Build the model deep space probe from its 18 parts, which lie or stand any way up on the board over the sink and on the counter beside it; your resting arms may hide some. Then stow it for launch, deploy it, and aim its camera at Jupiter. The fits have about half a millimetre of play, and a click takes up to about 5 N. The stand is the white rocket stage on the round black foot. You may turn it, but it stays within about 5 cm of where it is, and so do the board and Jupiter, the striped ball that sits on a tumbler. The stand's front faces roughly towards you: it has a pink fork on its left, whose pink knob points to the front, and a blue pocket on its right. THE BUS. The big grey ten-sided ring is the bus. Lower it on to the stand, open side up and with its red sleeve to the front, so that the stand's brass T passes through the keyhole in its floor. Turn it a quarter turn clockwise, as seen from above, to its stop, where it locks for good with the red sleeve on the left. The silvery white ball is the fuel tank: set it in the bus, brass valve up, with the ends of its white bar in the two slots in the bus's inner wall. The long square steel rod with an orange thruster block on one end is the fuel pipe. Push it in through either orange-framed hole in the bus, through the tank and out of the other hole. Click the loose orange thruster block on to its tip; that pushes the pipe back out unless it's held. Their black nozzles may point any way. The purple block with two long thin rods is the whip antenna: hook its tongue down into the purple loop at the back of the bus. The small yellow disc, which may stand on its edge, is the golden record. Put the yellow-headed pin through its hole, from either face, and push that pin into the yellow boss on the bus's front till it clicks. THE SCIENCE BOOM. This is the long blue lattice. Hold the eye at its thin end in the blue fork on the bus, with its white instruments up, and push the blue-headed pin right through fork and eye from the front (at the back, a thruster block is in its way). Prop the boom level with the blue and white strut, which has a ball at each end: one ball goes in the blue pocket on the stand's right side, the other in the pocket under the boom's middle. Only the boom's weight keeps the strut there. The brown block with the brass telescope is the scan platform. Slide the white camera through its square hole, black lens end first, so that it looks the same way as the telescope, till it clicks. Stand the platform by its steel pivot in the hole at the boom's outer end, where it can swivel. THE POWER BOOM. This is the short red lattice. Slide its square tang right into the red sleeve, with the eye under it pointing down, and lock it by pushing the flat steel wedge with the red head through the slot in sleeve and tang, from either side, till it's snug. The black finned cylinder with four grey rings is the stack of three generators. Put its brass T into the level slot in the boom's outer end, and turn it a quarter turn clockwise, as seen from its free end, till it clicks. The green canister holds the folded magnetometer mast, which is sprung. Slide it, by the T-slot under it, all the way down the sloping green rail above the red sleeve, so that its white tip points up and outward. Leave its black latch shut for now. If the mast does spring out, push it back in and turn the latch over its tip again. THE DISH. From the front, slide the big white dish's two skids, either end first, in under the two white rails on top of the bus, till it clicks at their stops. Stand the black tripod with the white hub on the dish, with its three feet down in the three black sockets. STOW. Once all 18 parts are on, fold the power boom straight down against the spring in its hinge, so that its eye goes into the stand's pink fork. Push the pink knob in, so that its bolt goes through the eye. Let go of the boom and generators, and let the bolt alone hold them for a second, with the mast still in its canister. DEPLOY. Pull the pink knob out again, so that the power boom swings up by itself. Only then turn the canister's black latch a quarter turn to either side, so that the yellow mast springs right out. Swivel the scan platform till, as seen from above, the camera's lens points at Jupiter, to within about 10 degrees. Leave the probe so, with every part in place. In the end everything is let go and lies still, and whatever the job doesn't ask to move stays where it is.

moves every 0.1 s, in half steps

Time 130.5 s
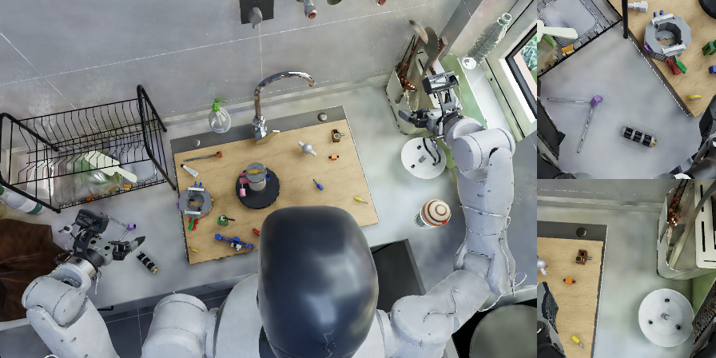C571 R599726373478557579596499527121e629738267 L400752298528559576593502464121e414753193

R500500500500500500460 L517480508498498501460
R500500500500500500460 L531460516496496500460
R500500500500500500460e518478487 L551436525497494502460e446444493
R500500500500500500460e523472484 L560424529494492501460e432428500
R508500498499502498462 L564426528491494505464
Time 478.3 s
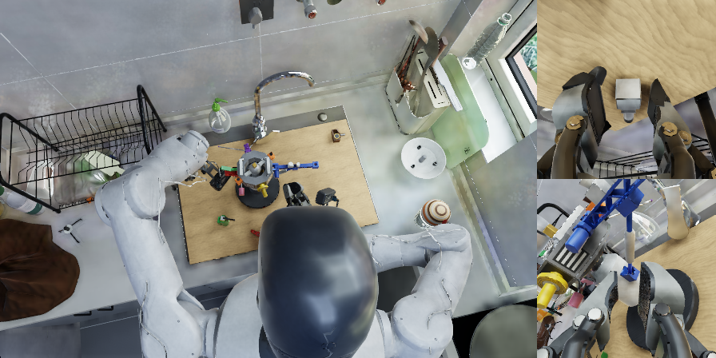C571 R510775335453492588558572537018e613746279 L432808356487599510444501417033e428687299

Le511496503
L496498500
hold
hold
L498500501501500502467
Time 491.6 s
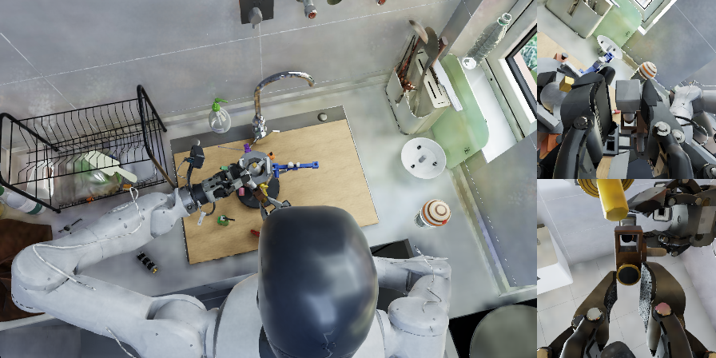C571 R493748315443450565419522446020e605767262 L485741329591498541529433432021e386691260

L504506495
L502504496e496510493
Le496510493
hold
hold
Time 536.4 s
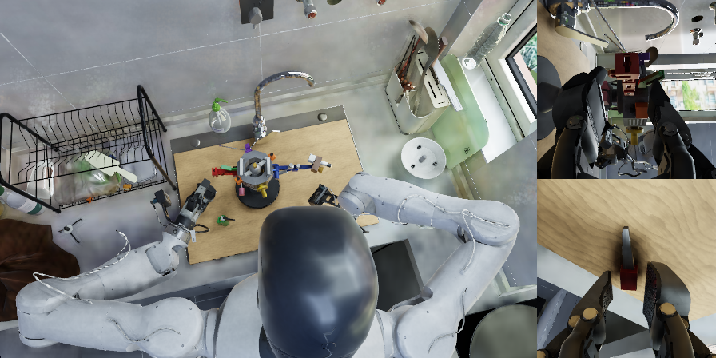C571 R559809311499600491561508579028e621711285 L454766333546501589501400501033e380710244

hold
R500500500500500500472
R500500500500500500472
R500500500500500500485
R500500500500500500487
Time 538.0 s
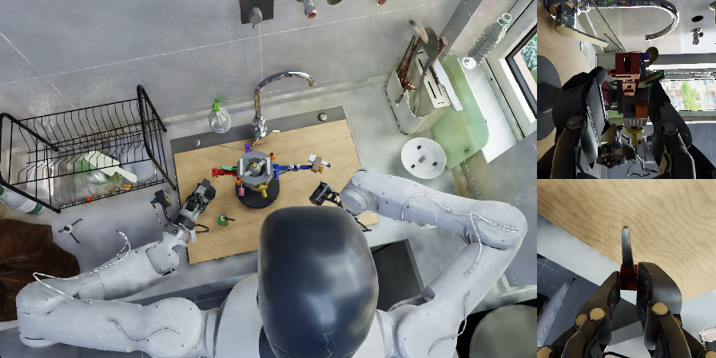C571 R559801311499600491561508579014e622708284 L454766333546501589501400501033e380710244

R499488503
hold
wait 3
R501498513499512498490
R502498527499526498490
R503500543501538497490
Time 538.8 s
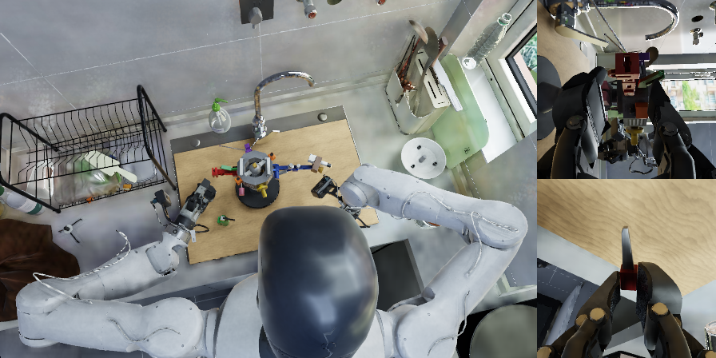C571 R560800313499600491568508573014e622707284 L454766333546501589501400501033e380710244

R504500549500546496490
R503500555500550496490
R502500557501550497490
R501500551501546497490e480498517
R502500546501542497490e478496518
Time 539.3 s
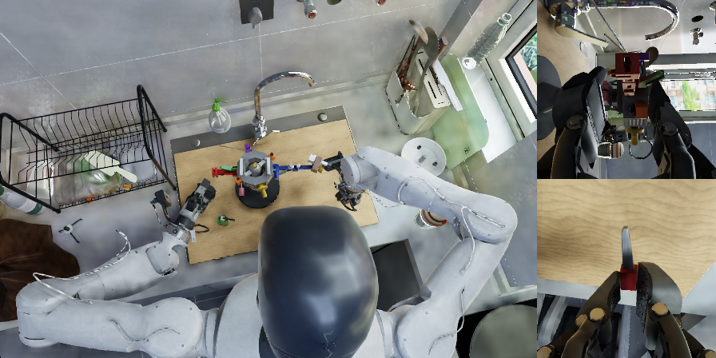C571 R560799327498600491594505533014e617709287 L454766333546501589501400501033e380710244

R503510536500528496490
R503522524501518497490
R499536510500508500490
R498544501
R499534498
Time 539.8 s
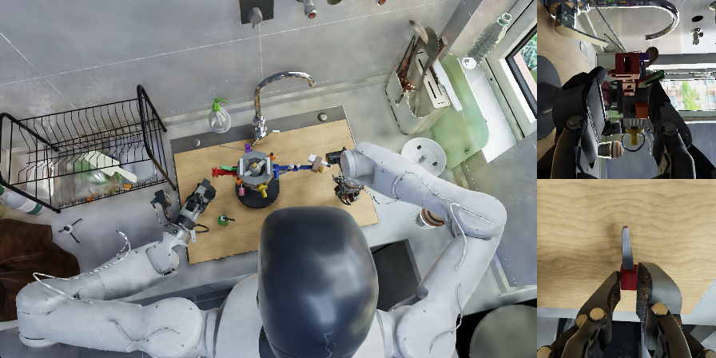C571 R561806331498600492598504522014e615711290 L454766333546501589501400501033e380710244

R499524498
R500512500
R500506500
hold
hold
R500502500500500500514
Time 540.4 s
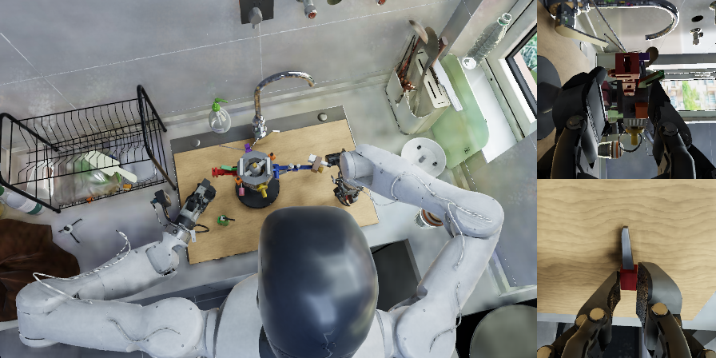C571 R561808331498600491598504522014e614712290 L454766333546501589501400501033e380710244

R500502500500500500512
R500502500500500500509
hold
hold
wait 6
R499480503
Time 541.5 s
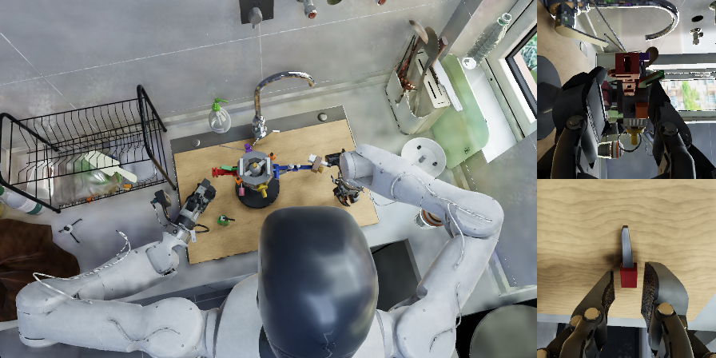C571 R561807331498600491598504522024e614712290 L454766333546501589501400501033e380710244

R500462504
R502448511503498498500
R502446515505498497500
R507464531513492494500
R513482544520486490500
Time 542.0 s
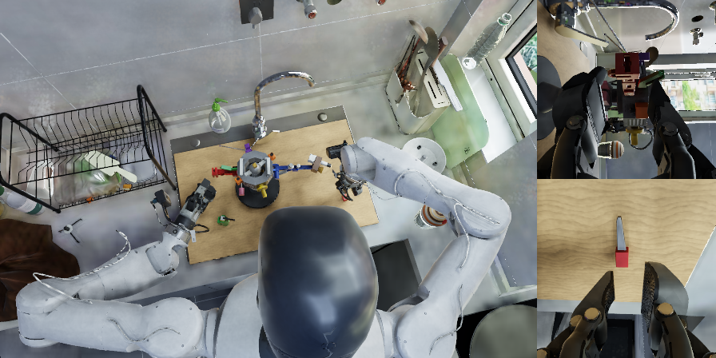C571 R562798336502600498597499526024e614707290 L454766333546501589501400501033e380710244

R517490558528480485500
R521490572535474481500
R522488578537472480500
R522490578538472479500
R522490578538472479500
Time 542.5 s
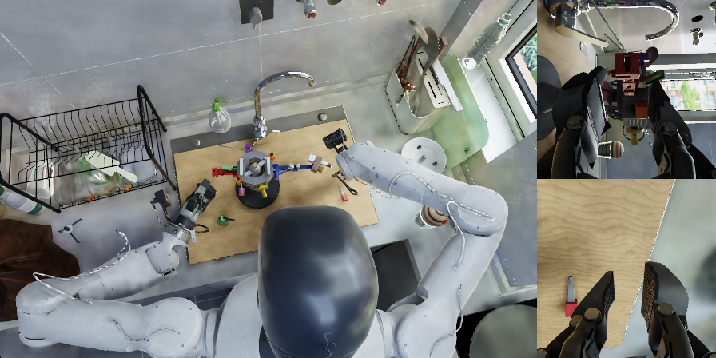C571 R568796356516593533586471543024e612703291 L454766333546501589501400501033e380710244

R521490576536472478500
R522490578536472478500
R524492577538472479500
R520494558529466482500e510510494
R515498540517460482500e519508488
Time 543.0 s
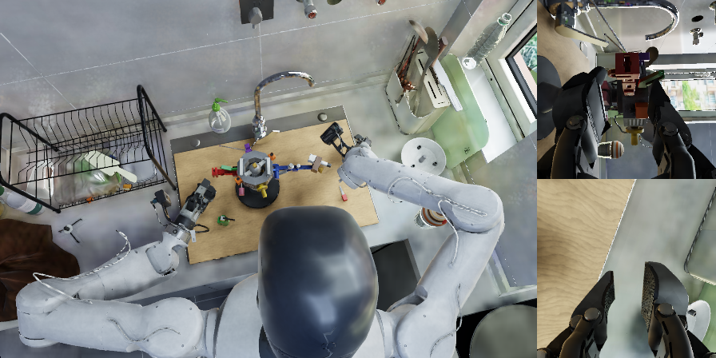C571 R573793376516574565563442552024e611703291 L454766333546501589501400501033e380710244

R507502512504458488500
R500504488492454491500
R497498480488452491500
R497496480488454491500
R496496479488454491500
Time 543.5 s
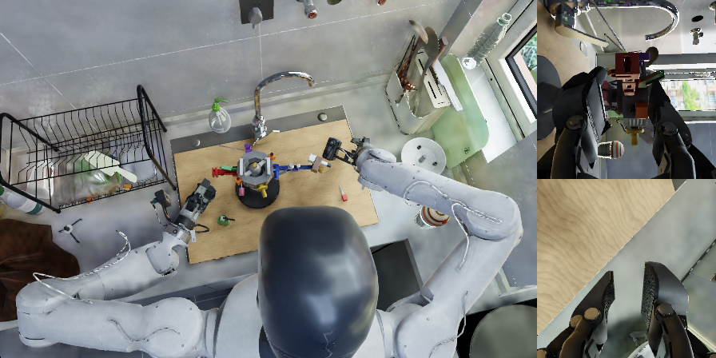C571 R571795373493579560528443578024e617700287 L454766333546501589501400501033e380710244

R494496478488454491500
R495496480488454491500
R496496482488454491500e510492489
R498496482488454491500e507496493
R494496483488454491500
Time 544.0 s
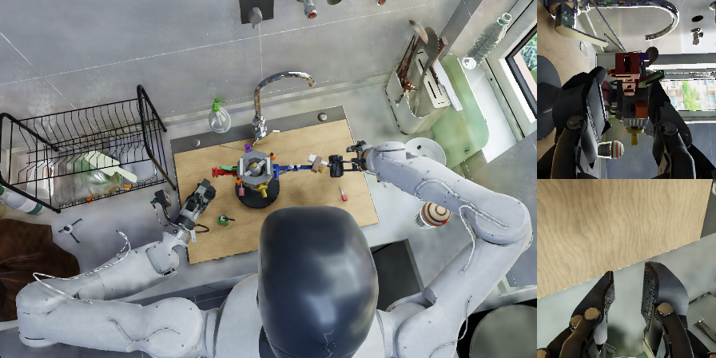C571 R568795366476588542485454588024e619696284 L454766333546501589501400501033e380710244

R492496484488454491500
R492496484488452491500
R492498484488452491500
R492498484488454491500
R491498482486452490500
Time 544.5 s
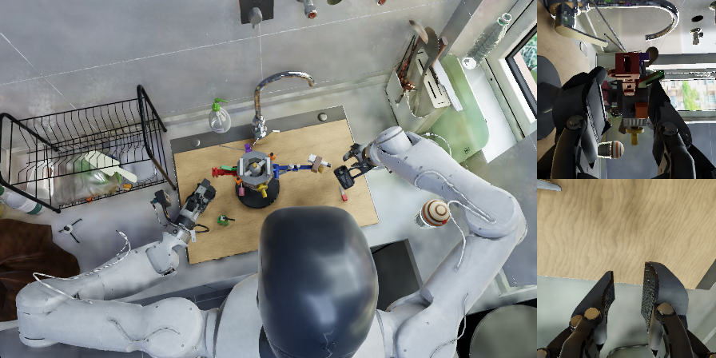C571 R565795360469594517444468576024e613694288 L454766333546501589501400501033e380710244

R491498482486452490500
R491498482488452491500
R491500482488452491500
R491502482486452490500
R490502480486450490500
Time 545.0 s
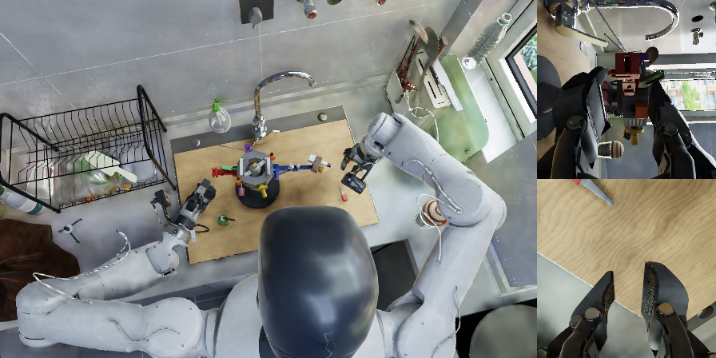C571 R563795354474596493416480550024e603692294 L454766333546501589501400501033e380710244

R490502480486450490500
R490504480488450488500
R487504480486450490500
R486504478485450491500
R488504481488452491500
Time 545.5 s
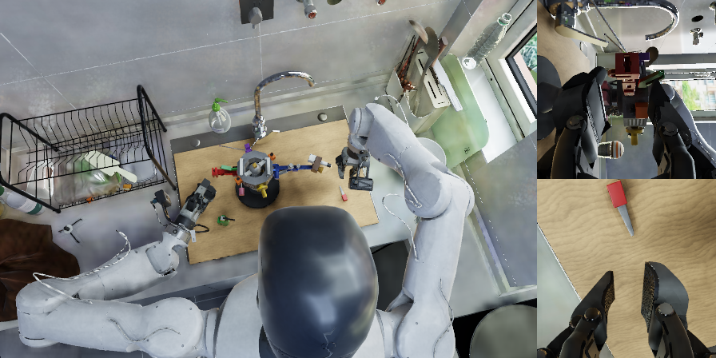C571 R560796348492595470400493504024e586694300 L454766333546501589501400501033e380710244

R490504480488452491500
R491502482490460492500
R492502486491468494500
R496500493495482496500
hold
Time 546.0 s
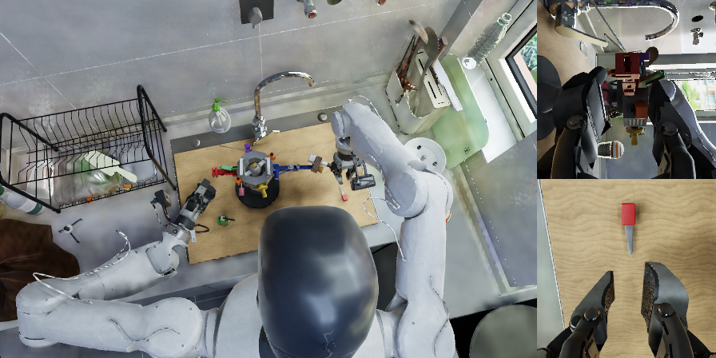C571 R558796344506593463403498477024e578696302 L454766333546501589501400501033e380710244

hold
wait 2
R501526490507500503500
R501550483512500504500
R505552474507500503500
R505546478
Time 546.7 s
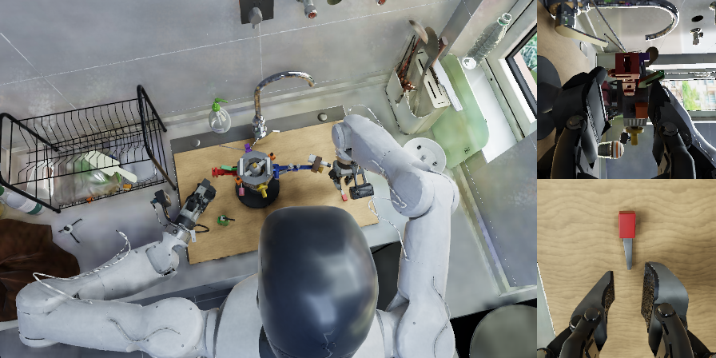C571 R558805342505595469403497477024e581696301 L454766333546501589501400501033e380710244

R505534485
R504526488
R501512494
R501504497
hold
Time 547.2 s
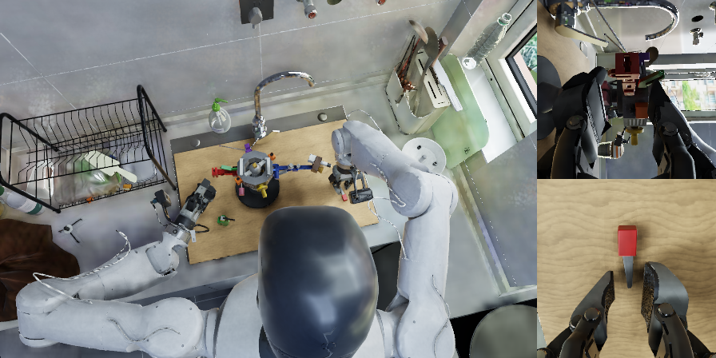C571 R558809340505595469403497477024e581698302 L454766333546501589501400501033e380710244

hold
R502502499502500499476
R502502499502500499476
R502500499500500500487
R501498502500500500495
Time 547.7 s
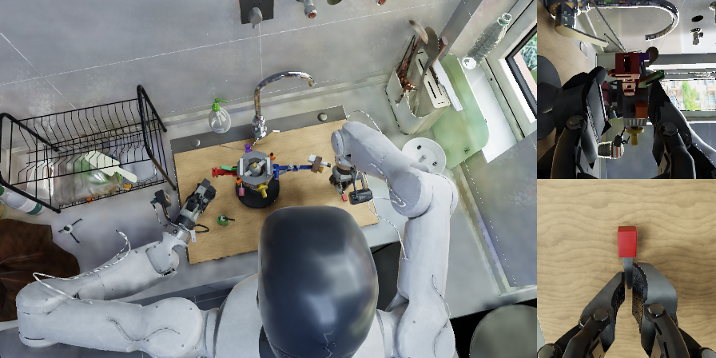C571 R558809340505595469403497476006e581697301 L454766333546501589501400501033e380710244

R501498502500502500495
R500500500500500500495
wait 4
R500486500
R500472500
R501456502
R501448502
R499466503
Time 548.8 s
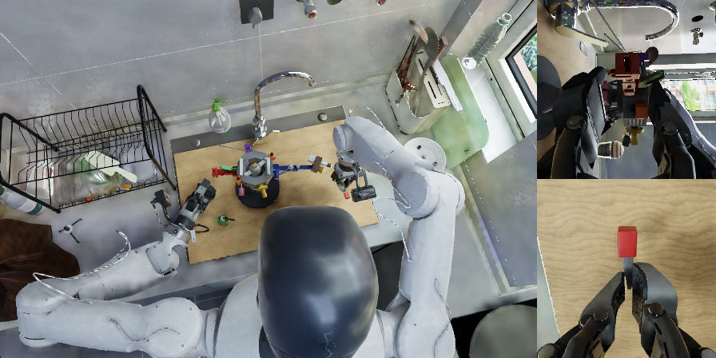C571 R559801340505595469403498476006e582692300 L454766333546501589501400501033e380710244

R498486501
R498498497
hold
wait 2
R495488484504508510495 L494484487500502500492
R493476469505514516495 L489470474500502500492
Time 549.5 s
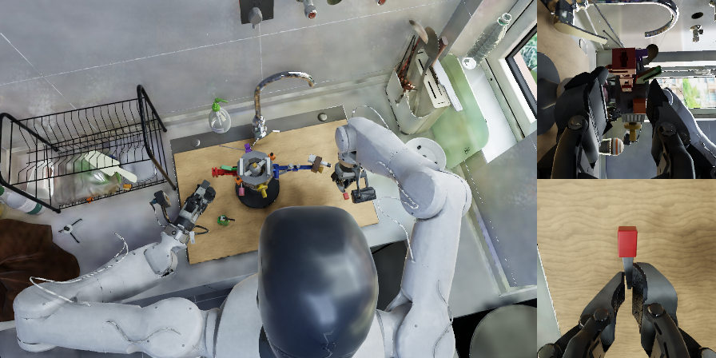C571 R558799338500596471402494480006e586689298 L454765331548501588501400501029e380709242

R496460451507520524495 L499474475503500501495
R492452441509526530495 L515484479504502502500
R492450437507526531495 L546504476506508506500
R489450441508526528495 L564516475510510508500
R479462454513522518495 L589526466512514509500
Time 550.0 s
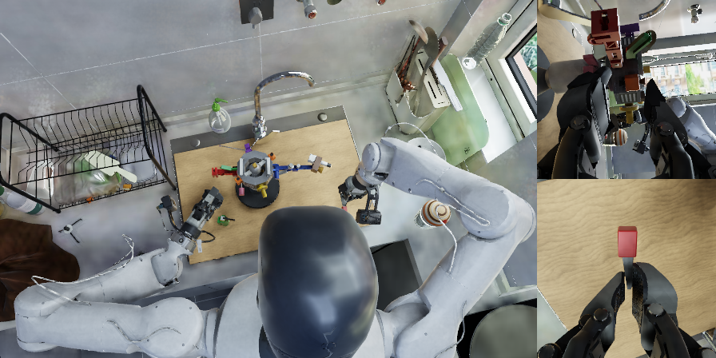C571 R555789324473595482404473500006e606677285 L463763325552497585507400493026e381711244

R468474468516516507495 L601530461512516509500
R452488483518510496495 L607532460512518512500
R439498496521506485495e476490510 L605532461514518510500
R438502498519502481495 L606530463514518510500
R442504498515500486495 L607532464512518512500
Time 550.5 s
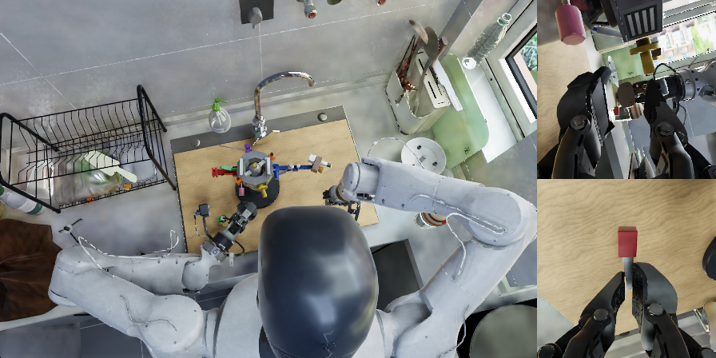C571 R543786323480598501402480505006e606674283 L490771315565493576516404479026e389723265

R468504498507498493495 L605534468508522509500
R488504496 L604538471505524509500
L603544476502526508500
L603546481498530508500
L598548484496528509500
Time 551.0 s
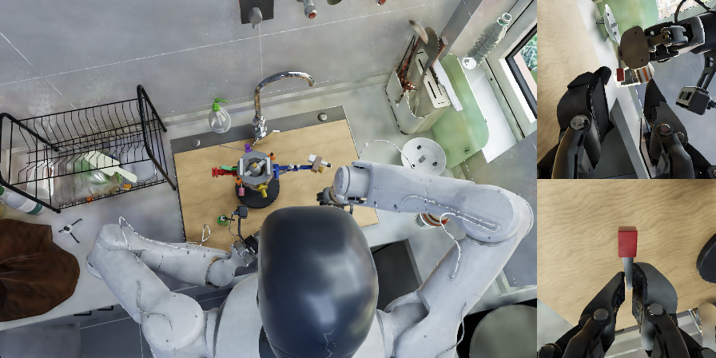C571 R540787322482598503402482504006e603674285 L516782308581498559517405473026e403734279

L595542486498526508500
L577534488500522507500
L561526493500518504500
L532516499499510503500
L510504501
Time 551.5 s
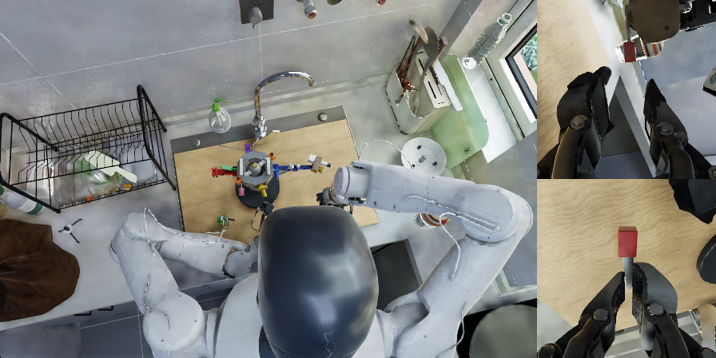C571 R540787322482598503402482503006e603674285 L531789305589503545518406471026e414738287

hold
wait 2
L518498510
L536498516498500501500
L543496516
L538498516498502501500
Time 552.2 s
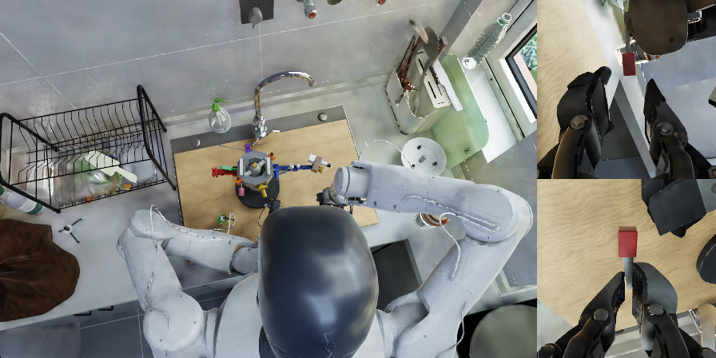C571 R540787322482598503402482503006e603674285 L537789308589504545518406473026e418738289

L530500514
L522498512
L518500510
L517500508
L510500505
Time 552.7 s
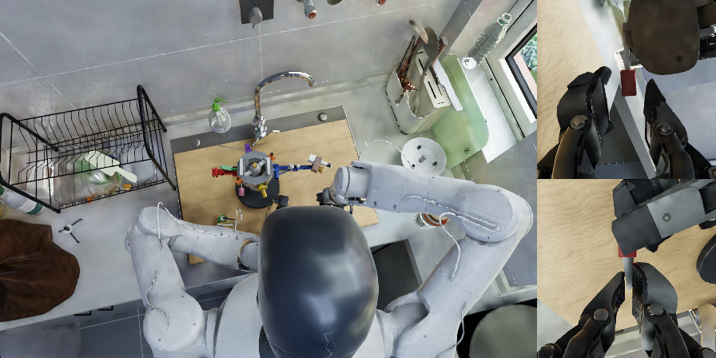C571 R540787322482598503402482503006e603674285 L542789311589504545518406473026e422739291

L504500502
hold
hold
L500502500500498500474
L500502500500498500474
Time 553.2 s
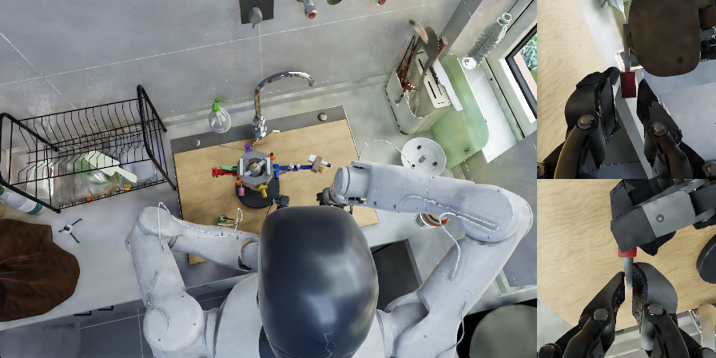C571 R540787322482598503402482503006e603674285 L542789311589504545518406473013e422739291

L502500499500500500487
L500500500500500500490
L500500500500500500490
L500500500500500500490
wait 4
R500500500500500500514
R500500500500500500510
R500500500499500498507
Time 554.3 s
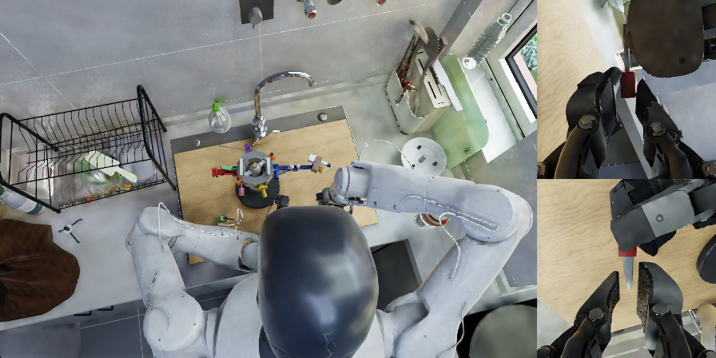C571 R540787323482598503402482503015e603674285 L542789311589504545518406473012e422739291

hold
hold
hold
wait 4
R503478498
R508454498
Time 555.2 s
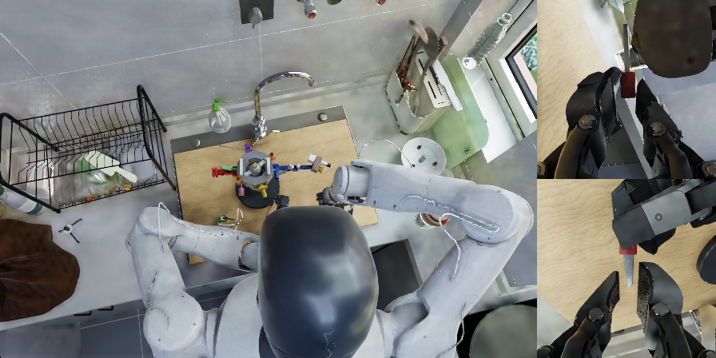C571 R541784322483599502401483503015e603672284 L542789311589504545518406473012e422739291

R510438501
R513434502
R508458502
R502484503
hold
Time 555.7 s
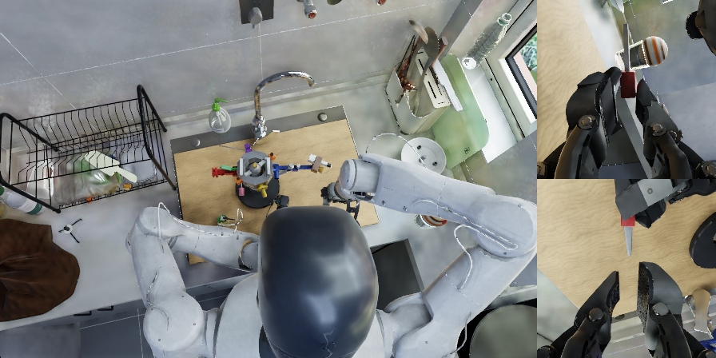C571 R542775322483598502402483504015e605667278 L542789311589504545518406473012e422739291

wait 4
R482486504502508508500 L475492494496500498490
R460474508503516517500 L449484487495498496490
R436460514502524527500 L420476481494496494490
R423452517501530532500 L405468476490496492490
R416448516502532534500 L394466476490496492490
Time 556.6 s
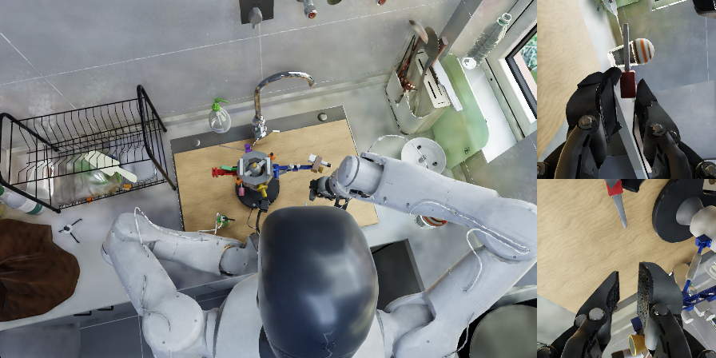C571 R528765325465593510410463522015e609669278 L526783307588502547513403479012e408733284

R412446517503532536500 L392464473490496492490
R409450516501532537500 L390466474490494492490
R411454515500532535500 L393464475489494490490
R412466514502532534500 L391464476489494490490
R411476512502532534500 L391464476490494492490
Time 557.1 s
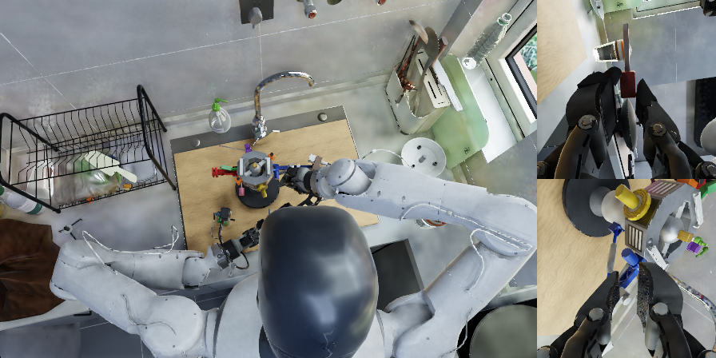C571 R508754330443578526435438544015e608672280 L501774300587498550505401487012e389721267

R412486510500532535500e476536541 L399470492491494494490
R410490511500532535500e468544548 L406472511491494494490
R413496507499530533500 L422476541492496495490
R413496504500528531500 L434484564493496500490
R428500502500522526500 L448486584496498500490
